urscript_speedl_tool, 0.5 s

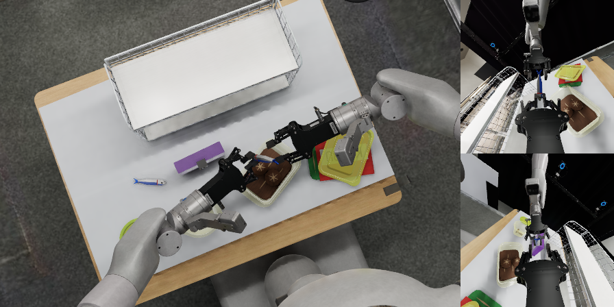R 106 1181 99, -88 23 -41, -47 -54 70, 38. L 48 1214 81, 75 15 64, 47 56 -68, 13. Camera 1378, 0 100 8, 100 0 0

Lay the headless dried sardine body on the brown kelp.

speedl(in_tool([0.001, -0.003, 0.039, 0.00, 0.00, 0.00]), a=5) # right
rq_move(119) # right
speedl(in_tool([-0.001, 0.001, -0.001, -0.01, 0.00, 0.00]), a=5) # left
rq_move(255) # left
